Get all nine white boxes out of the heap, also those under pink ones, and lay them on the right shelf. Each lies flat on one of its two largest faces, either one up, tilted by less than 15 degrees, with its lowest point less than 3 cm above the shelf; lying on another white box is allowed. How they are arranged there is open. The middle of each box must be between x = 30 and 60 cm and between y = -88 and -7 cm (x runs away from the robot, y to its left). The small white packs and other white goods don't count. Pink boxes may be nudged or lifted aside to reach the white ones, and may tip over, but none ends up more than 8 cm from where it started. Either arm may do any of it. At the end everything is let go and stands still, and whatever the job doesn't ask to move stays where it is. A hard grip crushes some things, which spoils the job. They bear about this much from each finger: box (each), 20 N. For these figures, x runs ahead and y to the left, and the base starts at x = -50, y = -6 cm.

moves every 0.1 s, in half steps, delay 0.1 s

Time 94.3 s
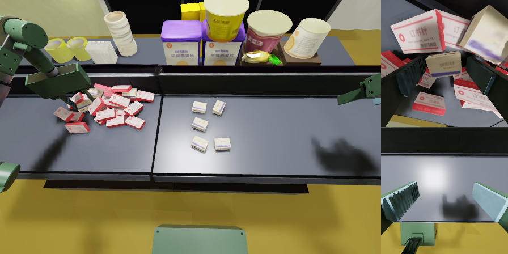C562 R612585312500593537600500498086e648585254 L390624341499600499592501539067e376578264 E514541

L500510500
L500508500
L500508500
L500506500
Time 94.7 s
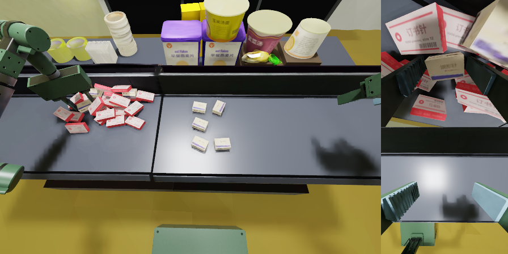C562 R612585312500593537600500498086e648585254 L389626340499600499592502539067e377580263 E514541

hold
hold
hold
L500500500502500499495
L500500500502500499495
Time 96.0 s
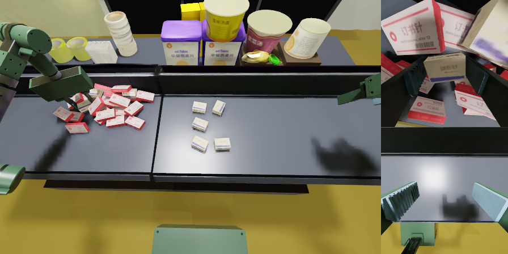C562 R612585312500593537600500498086e648585254 L390627340499600500592501539056e377581263 E514541

L500492500
L500488500
L500476500
L500468500
L500454500
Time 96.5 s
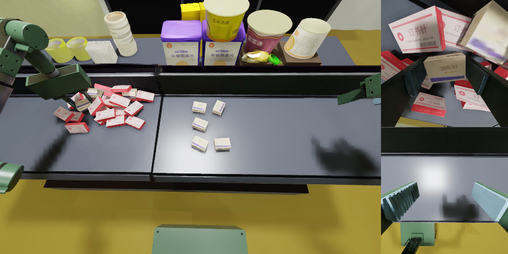C562 R612585312500593537600500498086e648585254 L390625340499600499592501539056e377580264 E514541

L500444500
L500436502
L500432502
L531440489
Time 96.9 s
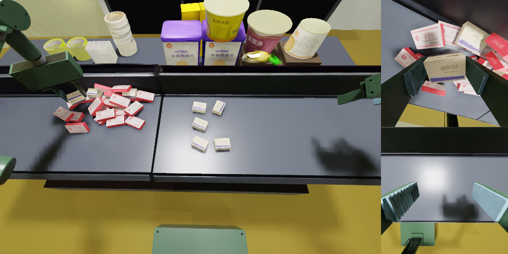C562 R612585312500593537600500498086e648585254 L389611340499600500592501539056e377573266 E514541

L561448475
L571452469
L570452471502500500500
L539474484
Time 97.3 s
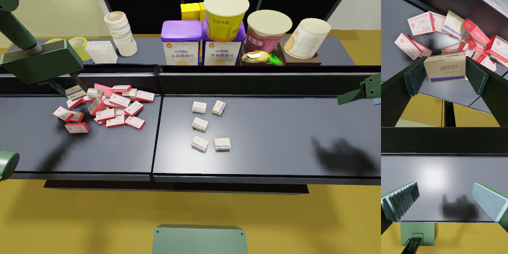C562 R612585312500593537600500498086e648585254 L401600335499600500592501540056e381571268 E514541

L509494496
hold
hold
hold
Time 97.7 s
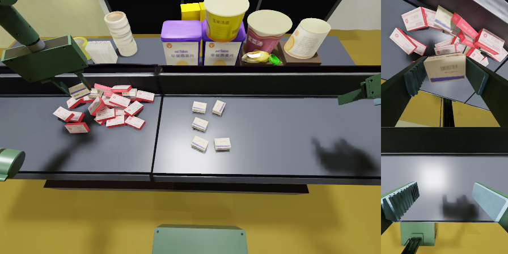C562 R612585312500593537600500498086e648585254 L406598334499600501592501539056e383571269 E514541

L511504498e504502501
L542514497e516508504
L582526490501500502500e534516506
L620538481e548524507
L647548469501500502500e560528508
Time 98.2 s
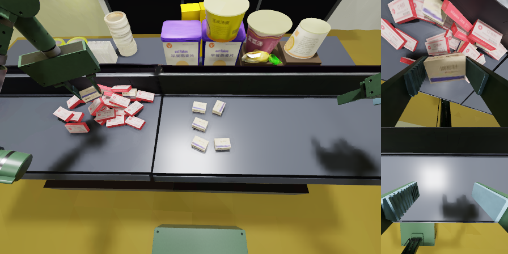C562 R612585312500593537600500498086e648585254 L417602333497600501591502541056e388574269 E514541

L665552452e570532506
L676552434e577534504
L673552417e576532499
L663548407e573530496
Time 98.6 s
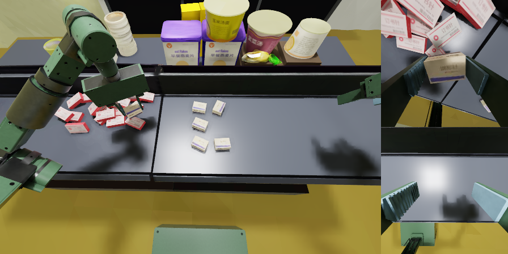C562 R612585312500593537600500498086e648585254 L452613321496600503591502542056e402581270 E514541

L641540406499504496500e565528493
L615530412499504496500e555524492
L584520429499502498500e543516493
L549510456e526508496
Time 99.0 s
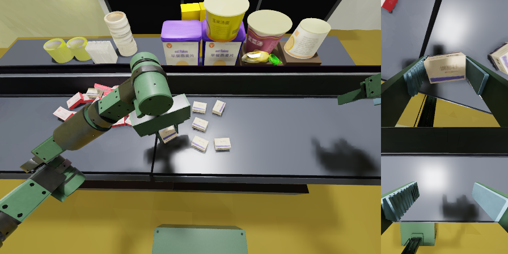C562 R612585312500593537600500498086e648585254 L481621302498600502592501540056e415586270 E514541

L518504484e509504498
L503502497
hold
hold
